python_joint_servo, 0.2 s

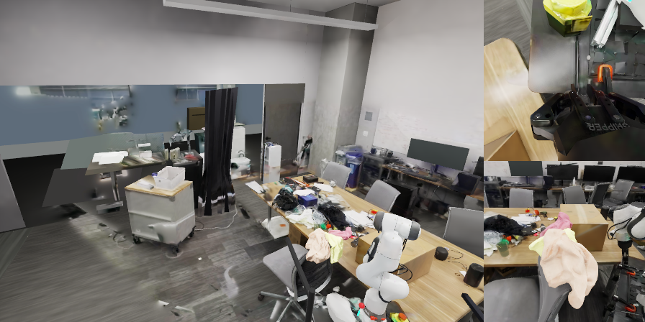R joints -30 1 -2 -169 -27 153 -11, 193 -143 127, -33 -4 -94, -11 99 0, 29. Camera -1091 672 1526, 94 10 -33, 11 -99 0
arm.servo_j([-0.521, 0.021, -0.032, -2.949, -0.480, 2.663, -0.187])
arm.gripper.move(0.029)

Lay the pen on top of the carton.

arm.servo_j([-0.523, 0.020, -0.040, -2.950, -0.477, 2.664, -0.204])
